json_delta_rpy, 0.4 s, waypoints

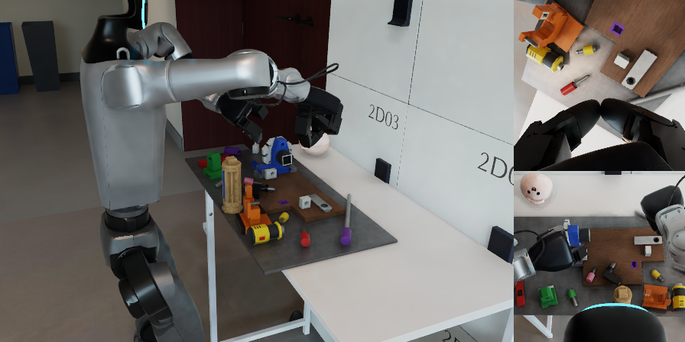R 351 -104 167, -14 -16 -98, 85 49 -20, 0, tips -13 83 122, -12 91 121, -50 44 58. L 322 123 112, 56 -5 -83, 4 -100 8, 22, tips 8 68 123, 10 97 128, 46 41 54. Camera -90 -920 514, 34 85 -40, 93 -37 1

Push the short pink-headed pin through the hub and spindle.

{"right": {"position": {"x": -19.1, "y": -60.3, "z": 55.7}, "rotation": {"roll": 2.1, "pitch": 3.3, "yaw": -15.5}, "thumb": {"thumb_x": 0.0, "thumb_y": 0.3, "thumb_z": -0.2}, "index": {"index_x": 0.0, "index_y": 0.1, "index_z": 0.1}, "middle": {"middle_x": 0.0, "middle_y": 0.0, "middle_z": -0.1}}, "left": {"position": {"x": -25.8, "y": -26.9, "z": -9.5}, "rotation": {"roll": 3.8, "pitch": 8.2, "yaw": -13.3}, "grip": 0.46, "thumb": {"thumb_x": 1.8, "thumb_y": -6.6, "thumb_z": 1.3}, "index": {"index_x": 1.7, "index_y": 6.6, "index_z": 1.9}}}
